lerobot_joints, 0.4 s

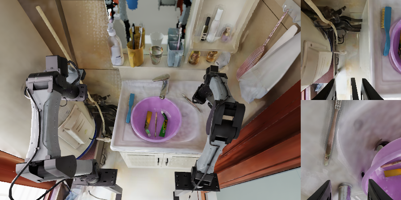R joints -9 112 93 -60 -13 113, 419 -275 123, 23 19 -95, -85 51 -11, 40. L joints 10 78 99 -84 5 9, 280 285 318, 46 0 -89, 0 -100 0, 29. Camera -121 -35 873, 57 3 -82, 4 -100 -1
{"right_j1.pos": -8.7, "right_j2.pos": 111.9, "right_j3.pos": 93.2, "right_j4.pos": -59.5, "right_j5.pos": -12.9, "right_j6.pos": 112.9, "right_grip.pos": 41, "left_j1.pos": 9.8, "left_j2.pos": 77.9, "left_j3.pos": 98.8, "left_j4.pos": -83.8, "left_j5.pos": 4.9, "left_j6.pos": 8.9, "left_grip.pos": 30}

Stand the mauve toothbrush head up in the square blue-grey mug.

{"right_j1.pos": -10.5, "right_j2.pos": 115.3, "right_j3.pos": 90.5, "right_j4.pos": -55.5, "right_j5.pos": -14.9, "right_j6.pos": 116.4, "right_grip.pos": 41, "left_j1.pos": 9.9, "left_j2.pos": 77.9, "left_j3.pos": 98.7, "left_j4.pos": -83.8, "left_j5.pos": 4.9, "left_j6.pos": 8.9, "left_grip.pos": 30}
